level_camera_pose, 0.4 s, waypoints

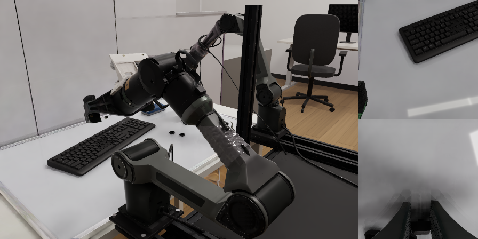R 41 458 1223, 2 100 -1, 88 -1 47, 16. L -153 227 631, -56 55 62, 76 5 64, 100. Camera 480, 0 36 93, 100 0 0
R510614556502600499588499547016 L462557408444555562576505564100

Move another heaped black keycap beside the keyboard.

R510600556502600499588499547009
